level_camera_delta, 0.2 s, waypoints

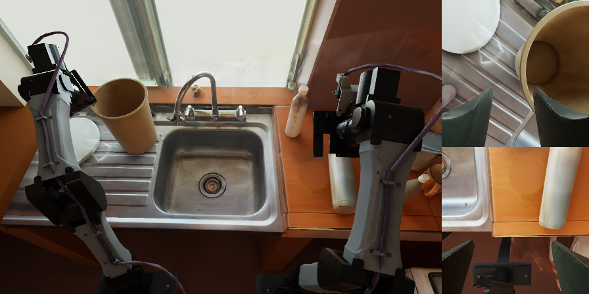R 263 546 348, 4 86 51, 100 -1 -5, 87. L -426 587 544, -31 73 61, 81 -13 57, 45. Camera 872, -2 83 56, 100 2 0

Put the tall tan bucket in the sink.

L495536535506497505499
